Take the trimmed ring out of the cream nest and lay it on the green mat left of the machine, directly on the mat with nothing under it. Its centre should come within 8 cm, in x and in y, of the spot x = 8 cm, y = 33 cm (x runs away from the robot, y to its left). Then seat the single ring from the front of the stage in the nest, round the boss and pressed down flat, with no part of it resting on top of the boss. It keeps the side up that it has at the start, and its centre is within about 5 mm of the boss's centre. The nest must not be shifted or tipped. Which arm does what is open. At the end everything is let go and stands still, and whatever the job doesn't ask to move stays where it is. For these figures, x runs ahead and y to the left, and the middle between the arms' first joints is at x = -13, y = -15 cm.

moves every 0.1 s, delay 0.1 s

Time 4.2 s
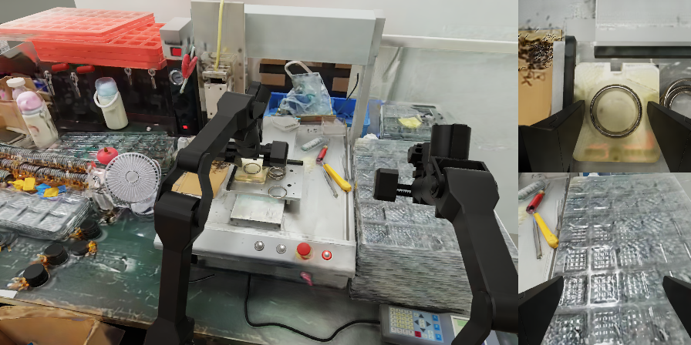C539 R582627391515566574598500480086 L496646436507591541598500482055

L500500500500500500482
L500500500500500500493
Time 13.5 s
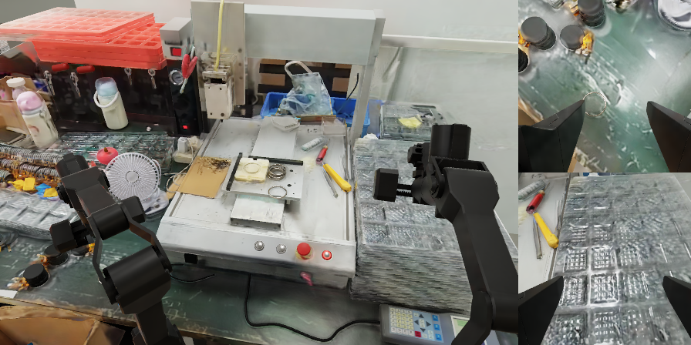C539 R582627391515566574598500480086 L411661393481591536587499549054

L529451518500506500500
L529452517500506500500
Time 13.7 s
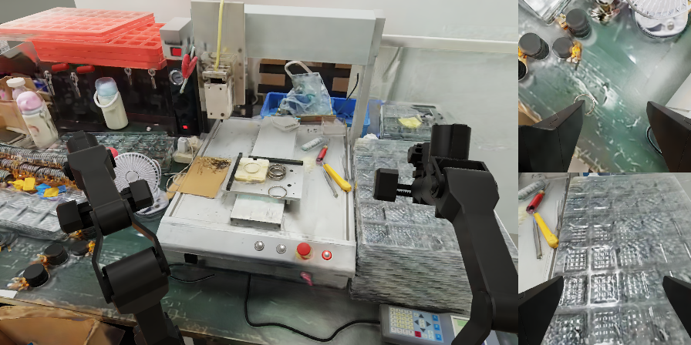C539 R582627391515566574598500480086 L417651397482591537589499545054

L526456515500506500500
L523460514500505500500
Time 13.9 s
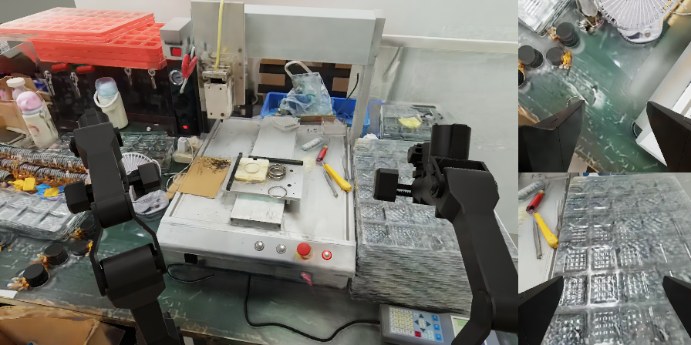C539 R582627391515566574598500480086 L423641401484591537591500541054

L513478508
L503493502
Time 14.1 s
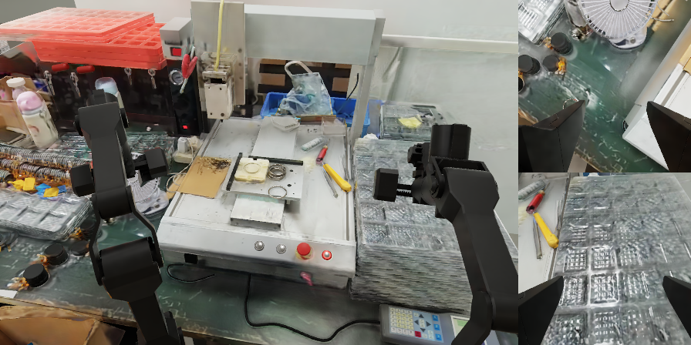C539 R582627391515566574598500480086 L427634403485591538592500538054

hold
hold
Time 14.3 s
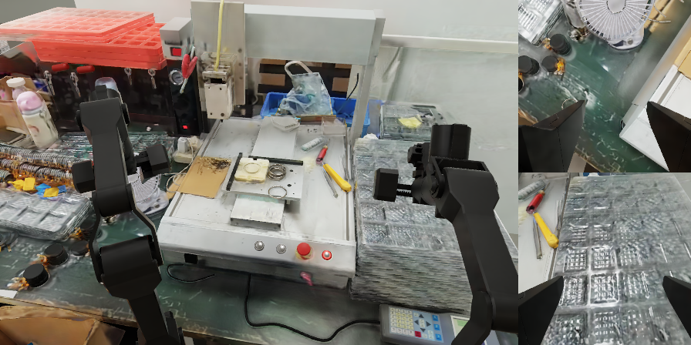C539 R582627391515566574598500480086 L427634404485591538592500538054

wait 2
L504500502
L512501509500503500500
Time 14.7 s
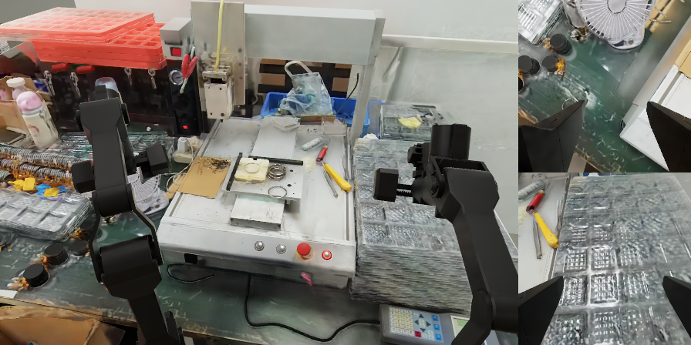C539 R582627391515566574598500480086 L427634404485591537592500538054

L526502518500507500500
L539504525499510500500
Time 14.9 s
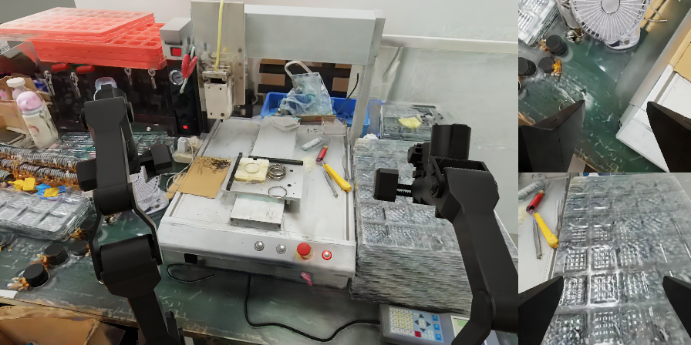C539 R582627391515566574598500480086 L430634406486592538594500535054

L552505529499512500500
L563506529500513500500
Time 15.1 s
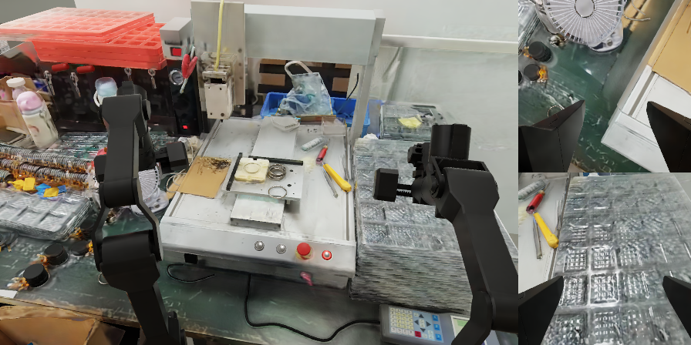C539 R582627391515566574598500480086 L442635412489592538597500526054

L574508526500514500500
L582509520500515500500
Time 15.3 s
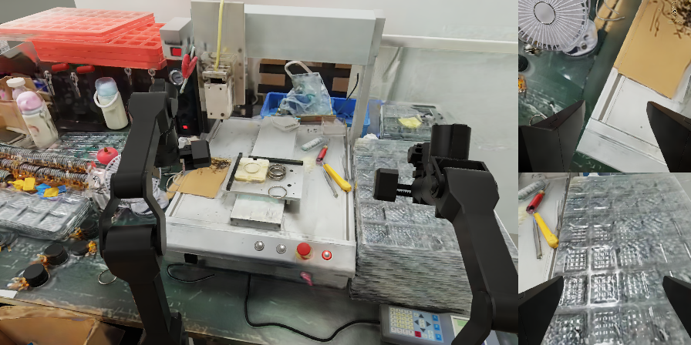C539 R582627391515566574598500480086 L453637417492592539598501518054

L586509512500516500500
L587510505500515499500
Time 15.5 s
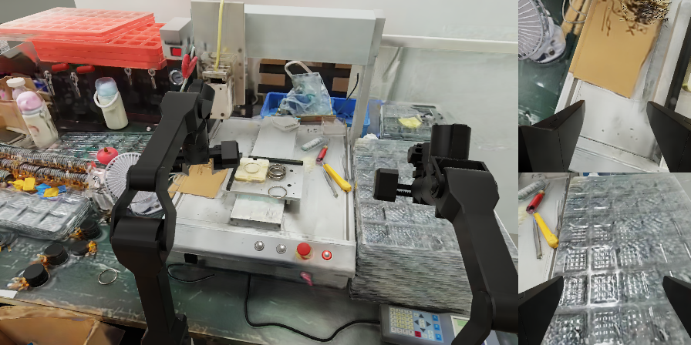C539 R582627391515566574598500480086 L474639420497592539600501505054

L583510497500514500500
L575509491501513500500
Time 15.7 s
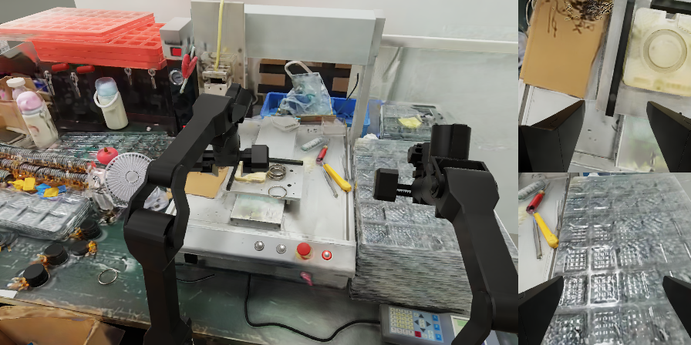C539 R582627391515566574598500480086 L487641420500592539600501497054

L563507488501511500500
L546505489501507500500
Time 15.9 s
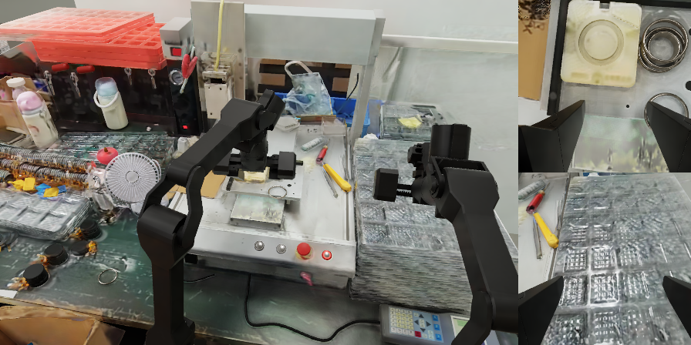C539 R582627391515566574598500480086 L501643418503592540599502488054

L527503492500504500500
L510500497
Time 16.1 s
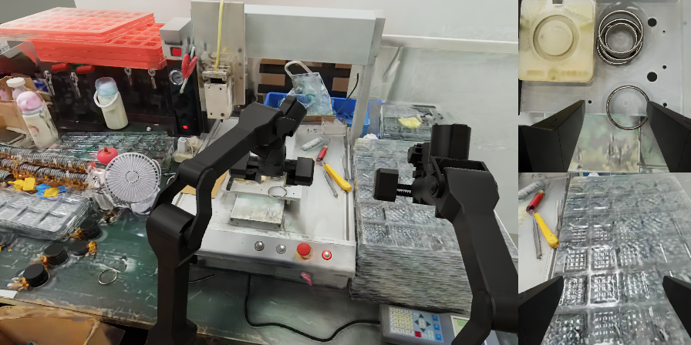C539 R582627391515566574598500480086 L510644416505592540599502483054

L502500500
hold
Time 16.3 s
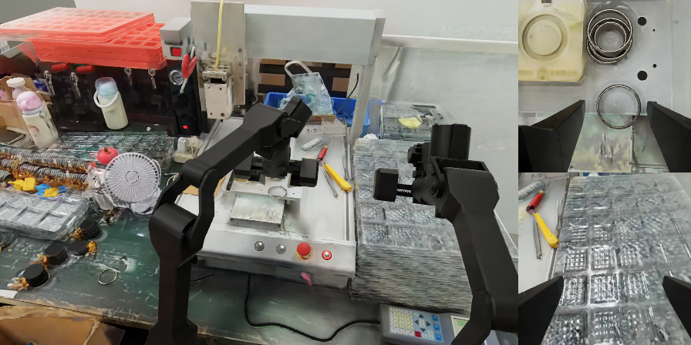C539 R582627391515566574598500480086 L511644415505592540598502483054

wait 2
L501502500
L502503500
L502504500
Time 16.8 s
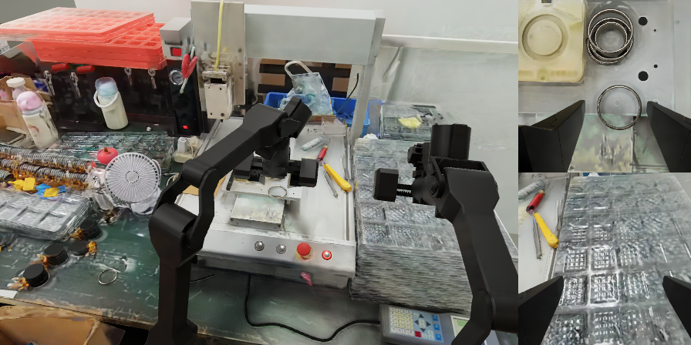C539 R582627391515566574598500480086 L511645415505592540598502483054

L502504500
L501505500
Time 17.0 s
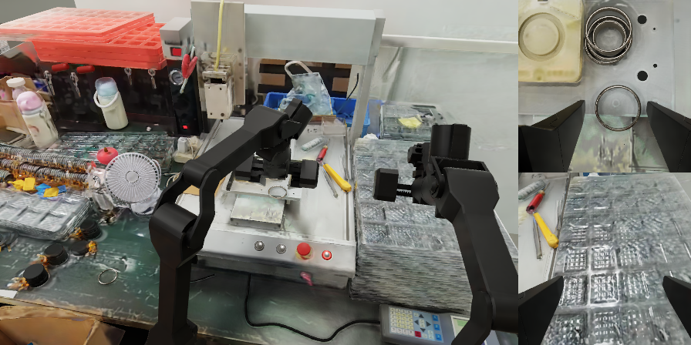C539 R582627391515566574598500480086 L511646415505592540598502482054

L502504500
L502503500
